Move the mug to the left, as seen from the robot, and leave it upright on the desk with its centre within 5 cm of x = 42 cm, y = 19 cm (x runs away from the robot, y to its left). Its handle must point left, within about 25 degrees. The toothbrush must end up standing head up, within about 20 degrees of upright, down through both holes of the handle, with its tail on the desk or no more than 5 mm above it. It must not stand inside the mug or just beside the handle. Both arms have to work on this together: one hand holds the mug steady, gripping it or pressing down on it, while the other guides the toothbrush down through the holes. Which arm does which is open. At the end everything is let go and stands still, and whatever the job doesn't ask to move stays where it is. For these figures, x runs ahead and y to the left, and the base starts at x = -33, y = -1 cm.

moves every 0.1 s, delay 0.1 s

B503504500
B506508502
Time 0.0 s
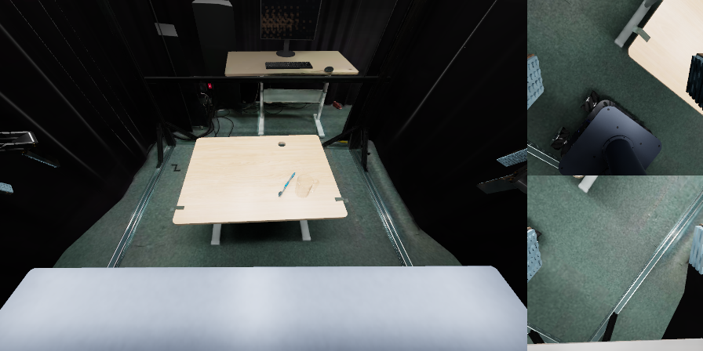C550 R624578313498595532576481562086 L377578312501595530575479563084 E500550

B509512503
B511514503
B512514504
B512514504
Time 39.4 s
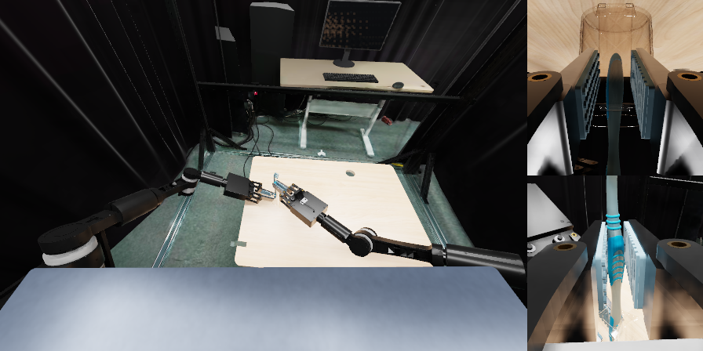C551 R514648360435513575575496566011 L512673360590543496504501600020 E500550

R500509500
R500508500
R500507499
R500506499
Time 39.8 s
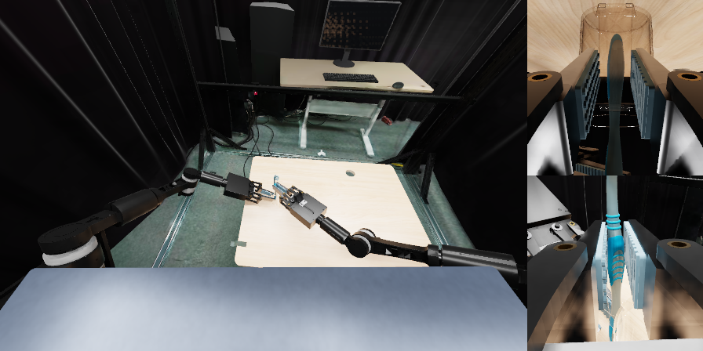C551 R514652360435513575575496566011 L512673360590543496504501600020 E500550

R500505500
R500503500
R500503500
R501504500
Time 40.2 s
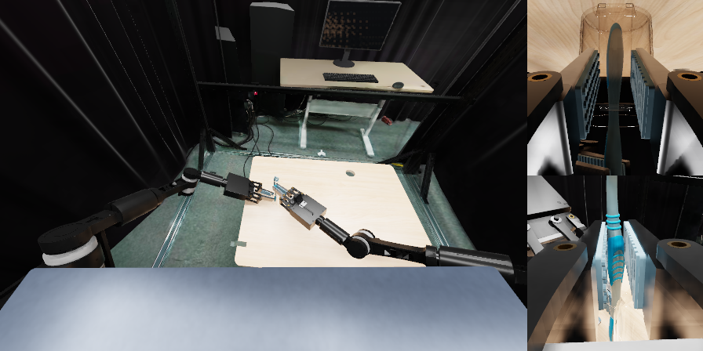C551 R514654360435513575575496566011 L512673360590543496504501600020 E500550

R500504500
R500504500
R500503500
R500503500
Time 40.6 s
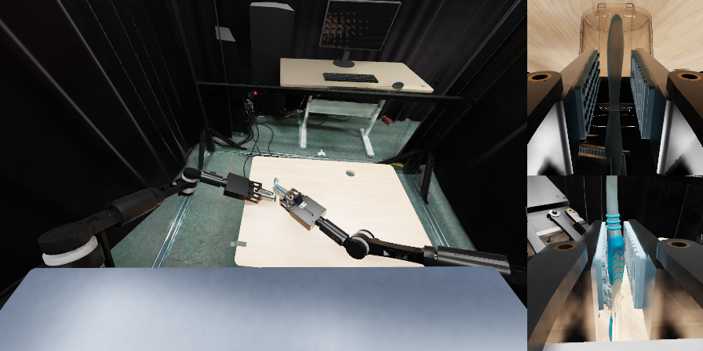C551 R514655361435513575575496566011 L512673360590543496504501600020 E500550

R500503500
R500502500
R500502500
R500503500
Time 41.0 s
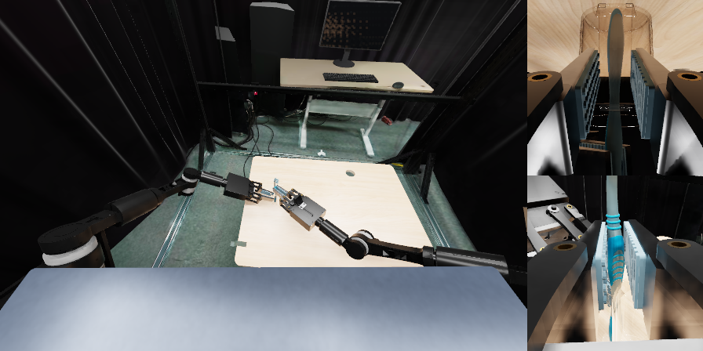C551 R514656361435513575575496566011 L512673360590543496504501600020 E500550

hold
R500501499
R500502500
R500502500
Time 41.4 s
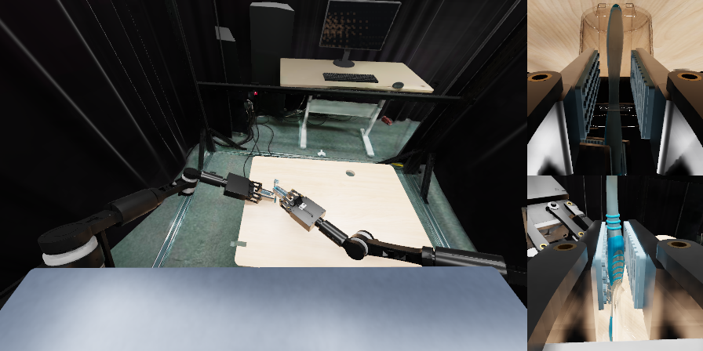C551 R514657361435513575575496566011 L512673360590543496504501600020 E500550

R500502500
R500503500
R500503500
hold
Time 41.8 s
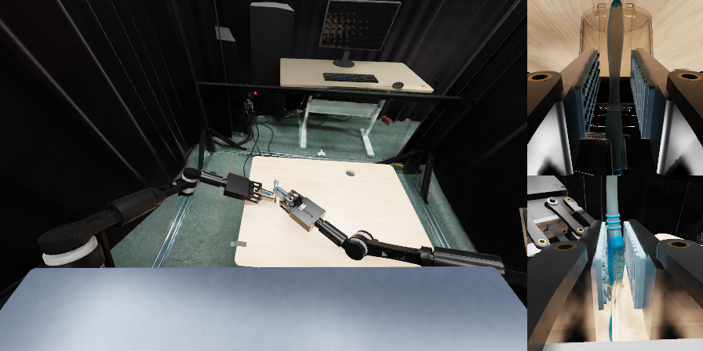C551 R514658361435513575575496566011 L512673360590543496504501600020 E500550

hold
hold
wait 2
R500500500500500500520
R500500500500500500520
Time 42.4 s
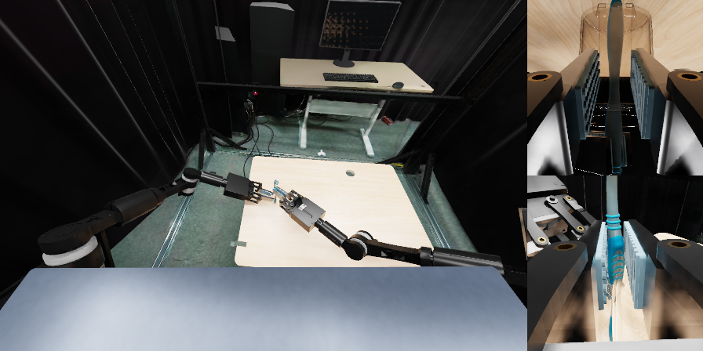C551 R514658361435513575575496566020 L512673360590543496504501600020 E500550

R500500500500500500516
hold
hold
hold
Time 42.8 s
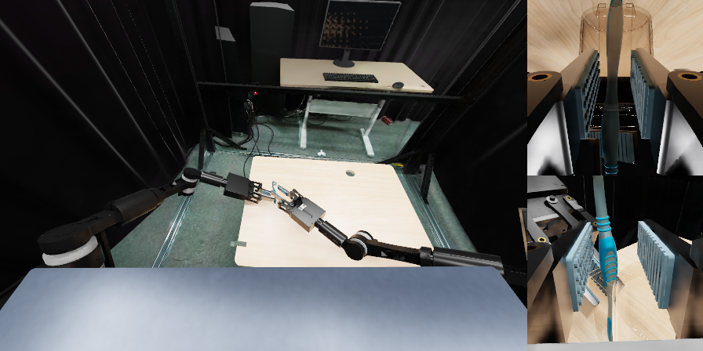C551 R514658360435513575575496566029 L512673360590543496504501600020 E500550

hold
L500500500500500500540
L500500500500500500540
L500500500500500500531
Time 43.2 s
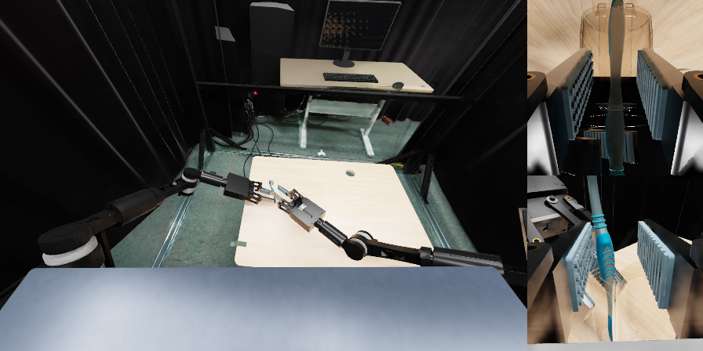C551 R514658360435513575575496566029 L512673360590543496504501600047 E500550

L500500500500500500512
hold
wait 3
R504499495 L495497500
R508498491 L490495500
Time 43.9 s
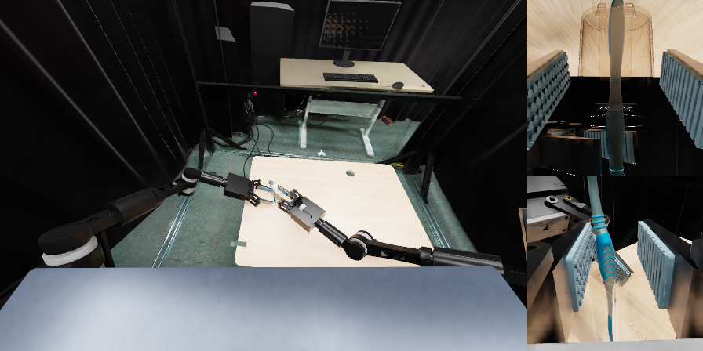C551 R515658360435513575575496566029 L511672360590543496504501600057 E500550

R510498490 L488495501
R507498493 L491496501
R507496494 L491495501
R508493492 L490493501
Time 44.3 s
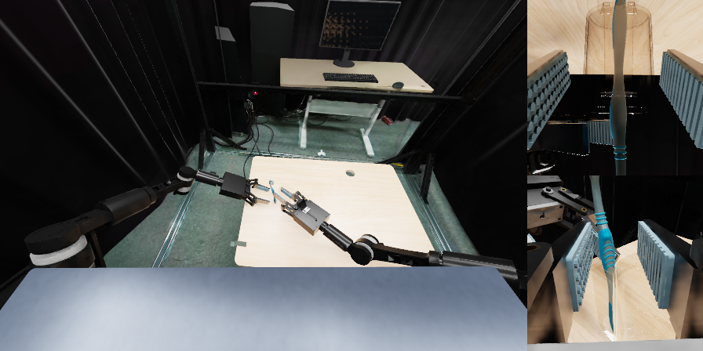C551 R518657356435513575575496566029 L507670360590543496504501600057 E500550

R508492492 L489492501
R506494494 L492493501
R504492496 L495492501
R503489497 L497490500
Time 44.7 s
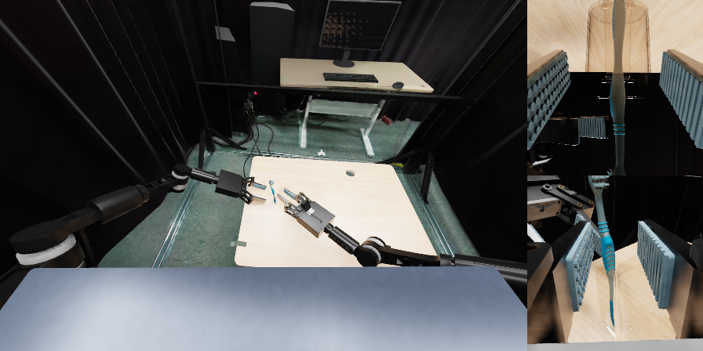C551 R520652353435512575575496566029 L504666360590543496504501600057 E500550

R504488497 L496489501
R504487497 L496489501
R503487497 L496489501
R502493499 L498494501
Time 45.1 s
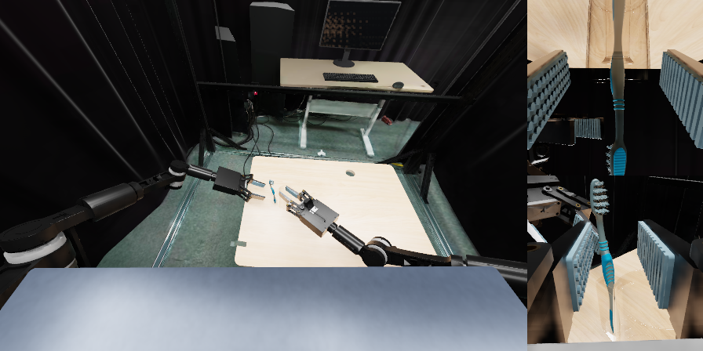C551 R521647352435512575575496566029 L503661360590543496504501600057 E500550

hold
hold
hold
hold
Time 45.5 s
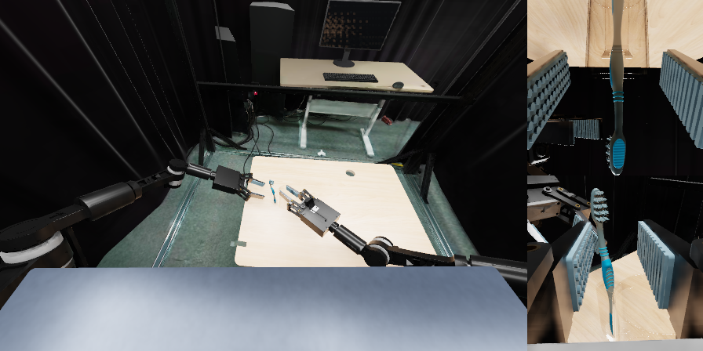C551 R521647352435512575575496566029 L503661360590543496504501600057 E500550

hold
hold
hold
hold
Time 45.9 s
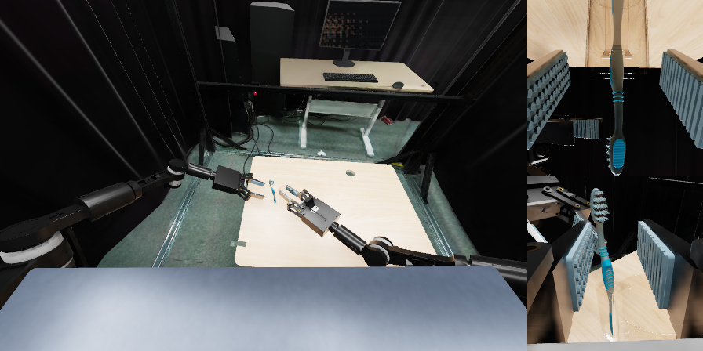C551 R521647352435512575575496566029 L503661360590543496504501600057 E500550

hold
hold
hold
hold
